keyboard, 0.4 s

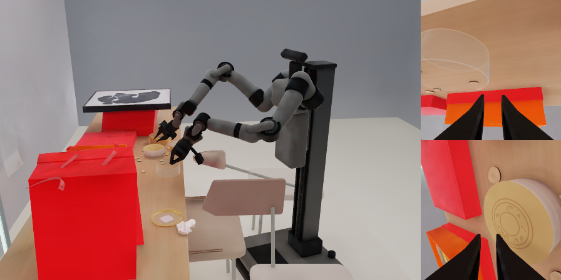R -277 717 1980, -75 65 16, 63 76 -13, 15. L -169 718 1688, -56 82 12, -19 1 -98, 17. Camera 804, 0 34 94, 100 0 0

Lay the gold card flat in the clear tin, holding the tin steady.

R> x1 L> a8 f4 w2 k1
